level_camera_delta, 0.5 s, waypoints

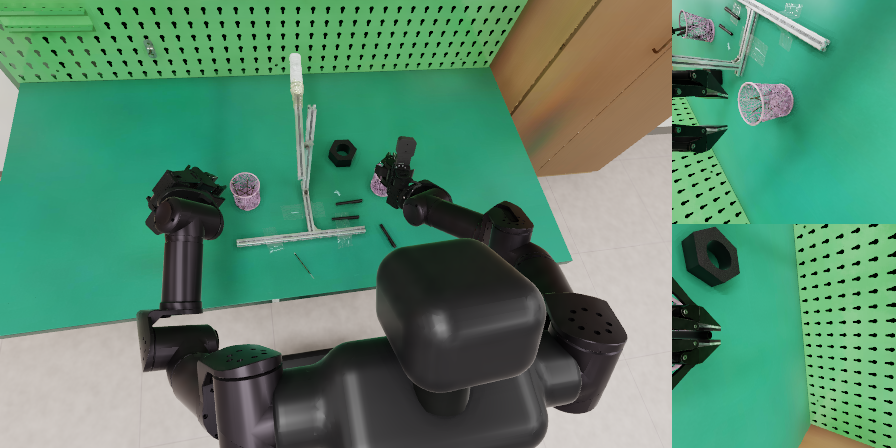R 296 1019 716, 6 50 87, 100 0 -7, 10. L -217 949 540, 30 79 54, -75 -16 64, 29. Camera 1154, 10 90 42, 99 -11 0

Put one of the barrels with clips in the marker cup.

R499518490499500501512 L500500500499500500501
